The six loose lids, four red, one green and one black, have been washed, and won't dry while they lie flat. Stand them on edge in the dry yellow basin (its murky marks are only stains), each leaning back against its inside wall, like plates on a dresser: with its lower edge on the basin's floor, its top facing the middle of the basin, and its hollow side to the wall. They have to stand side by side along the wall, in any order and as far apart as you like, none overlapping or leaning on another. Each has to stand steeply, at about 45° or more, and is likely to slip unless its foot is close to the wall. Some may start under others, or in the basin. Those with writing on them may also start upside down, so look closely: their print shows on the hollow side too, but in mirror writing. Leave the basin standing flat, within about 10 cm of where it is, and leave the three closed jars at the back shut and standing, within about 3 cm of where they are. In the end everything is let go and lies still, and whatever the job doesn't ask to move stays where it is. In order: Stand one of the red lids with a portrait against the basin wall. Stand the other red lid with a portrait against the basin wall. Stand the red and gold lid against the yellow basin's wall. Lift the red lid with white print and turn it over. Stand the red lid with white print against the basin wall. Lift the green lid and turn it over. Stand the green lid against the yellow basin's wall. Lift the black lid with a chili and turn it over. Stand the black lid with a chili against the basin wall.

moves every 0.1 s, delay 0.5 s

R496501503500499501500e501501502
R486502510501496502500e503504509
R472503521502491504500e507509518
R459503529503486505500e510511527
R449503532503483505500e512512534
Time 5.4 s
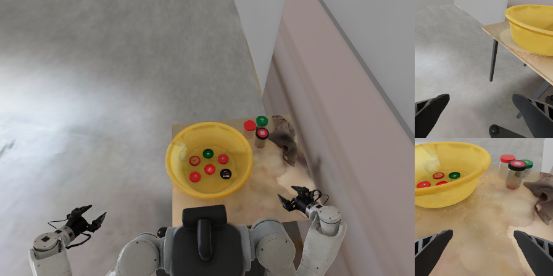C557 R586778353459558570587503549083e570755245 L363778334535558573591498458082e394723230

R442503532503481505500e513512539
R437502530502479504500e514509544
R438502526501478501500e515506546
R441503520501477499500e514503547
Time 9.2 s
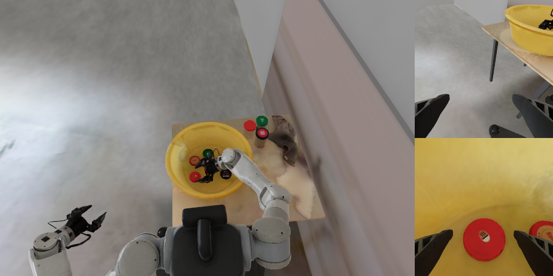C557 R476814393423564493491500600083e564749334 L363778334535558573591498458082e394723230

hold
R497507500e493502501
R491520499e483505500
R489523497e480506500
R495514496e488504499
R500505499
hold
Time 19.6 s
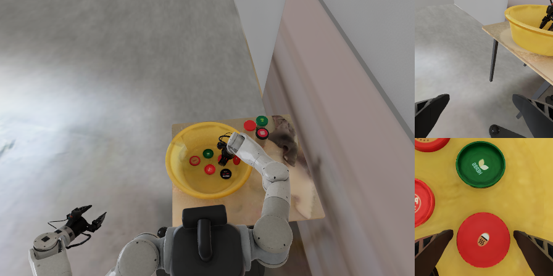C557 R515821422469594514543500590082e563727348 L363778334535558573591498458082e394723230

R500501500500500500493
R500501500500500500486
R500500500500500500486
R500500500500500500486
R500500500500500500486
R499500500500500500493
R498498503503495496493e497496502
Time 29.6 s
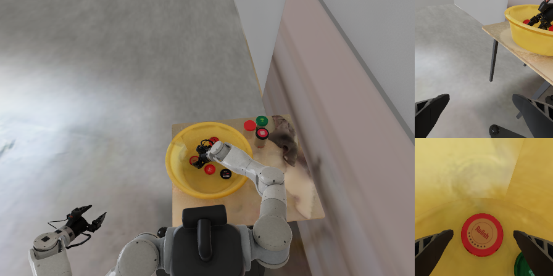C557 R475814419442576527542500591082e559734346 L363778334535558573591498458082e394723230

hold
R497508501e492503500
R491521503e477508499
R490525502e473509498
R496515500e485505499
R501504501
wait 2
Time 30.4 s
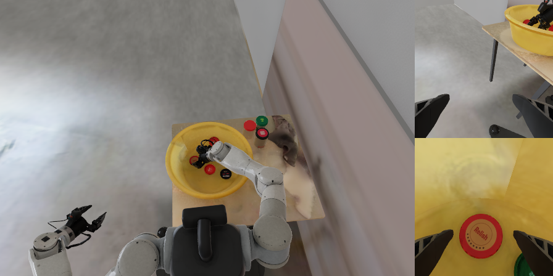C557 R473817420441576527542500591082e556735346 L363778334535558573591498458082e394723230

hold
R499500500500500500493
R499500500500500500493
R499500500500500500486
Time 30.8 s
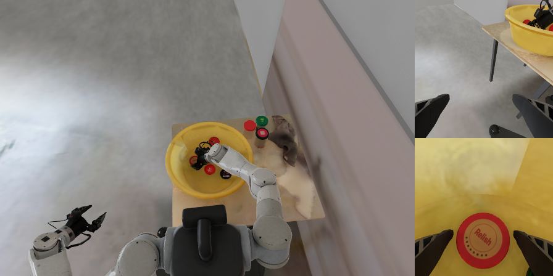C557 R472821420441576527542500591082e551736346 L363778334535558573591498458082e394723230

R500500501500500500486
R500500500500500500486
R500500500500500500486
R500500500500500500493
R500500500500500500493
R500500500500500500493
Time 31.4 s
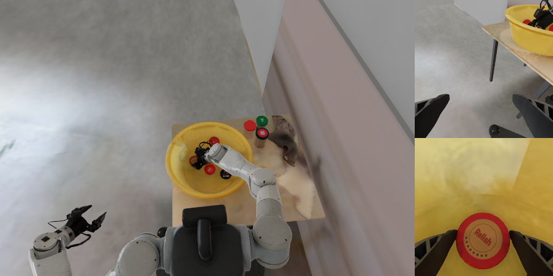C557 R472821420441576527542500591067e551736346 L363778334535558573591498458082e394723230

R503497501502497496490e501495503
R512490503509487486490e504482509
R529482509516477474490e507467515
R546476517520473466490e510456517
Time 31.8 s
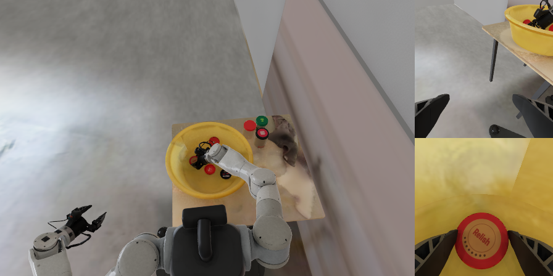C557 R472821420441576527542500591066e551736346 L363778334535558573591498458082e394723230

R558472524520475464490e510453515
R557472524517481468490e510459510
R541479518511489479490e507472505
R516490507504496492490e503488502
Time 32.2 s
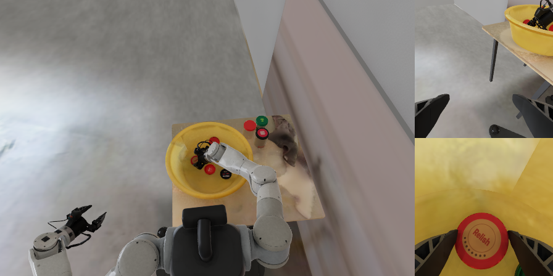C557 R478818421454584527523483596066e553729349 L363778334535558573591498458082e394723230

R504497501
hold
hold
hold
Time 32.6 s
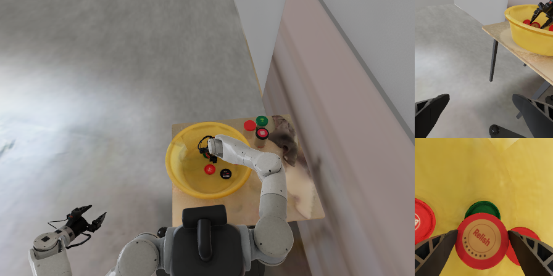C557 R498809428483592536485461591066e556716353 L363778334535558573591498458082e394723230

hold
hold
hold
R515505507505498494490e501501500
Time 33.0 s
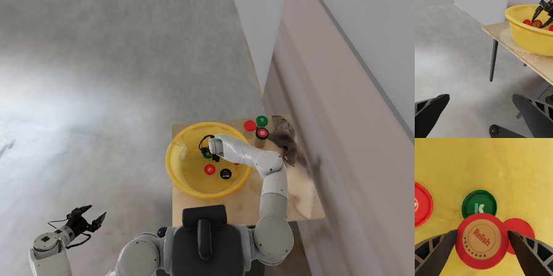C557 R501808429486592538482460590066e557713353 L363778334535558573591498458082e394723230

R548511521514494482490e506501499
R569513528519491474490e509502498
R555509520515492479490e508502498
R522505506506496491490e503501499
R504503500
R499501500
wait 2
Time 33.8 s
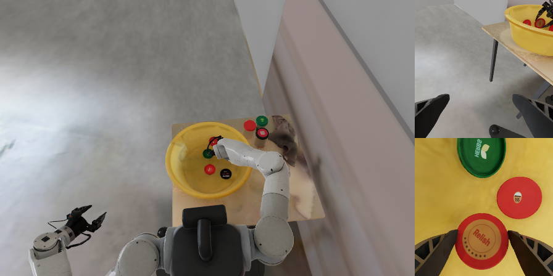C557 R523811438507582557459451577066e559713353 L363778334535558573591498458082e394723230

hold
hold
R500503499e499502500
R500508499e498505500
R500509499e497506499
R500505499e498503500
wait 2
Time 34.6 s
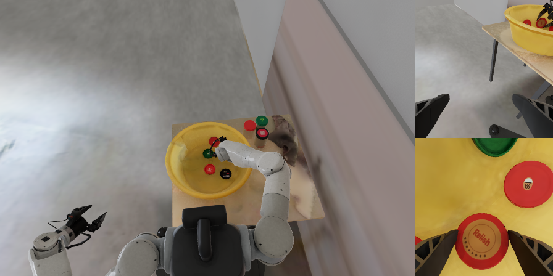C557 R523812438508581557458451576066e560714353 L363778334535558573591498458082e394723230

hold
hold
R500500500500500500517
R500501500500500500517
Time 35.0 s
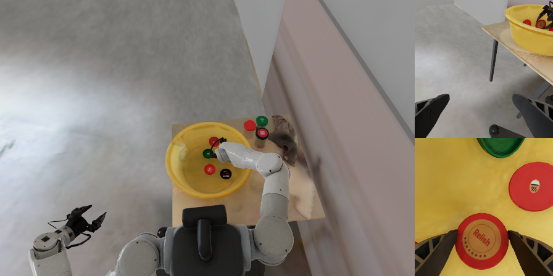C557 R524814438508582557458451576066e559715353 L363778334535558573591498458082e394723230

R500500500500500500511
hold
hold
hold
R495501493494502505500e503499500
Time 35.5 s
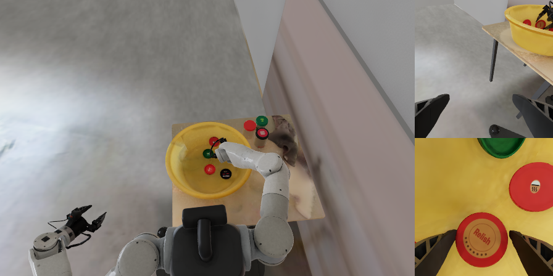C557 R523814438508582557458451576081e559715353 L363778334535558573591498458082e394723230

R481496480481506518500e511496499
R468482474474506527500e518493497
R471473484481503523500e515494498
R487483496493501510500e507497499
R498495501
hold
